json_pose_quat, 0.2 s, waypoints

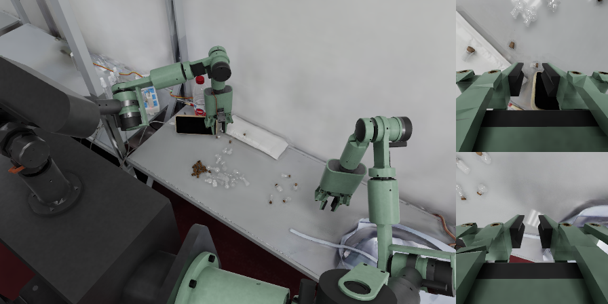R 465 -307 95, -1 0 -100, 41 -91 0, 21. L 572 173 48, 0 1 -100, -75 67 1, 28. Camera -109 -328 953, 52 35 -78, 56 -83 0
{"right": {"position": [0.465, -0.307, 0.095], "rotation": [0.001, 0.978, 0.208, -0.003], "gripper": 0.021}, "left": {"position": [0.572, 0.173, 0.048], "rotation": [0.000, -0.409, 0.913, 0.005], "gripper": 0.028}}

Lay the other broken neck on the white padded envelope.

{"right": {"gripper": 0.023}, "left": {"position": [0.571, 0.174, 0.038], "rotation": [0.001, -0.412, 0.911, 0.004], "gripper": 0.027}}
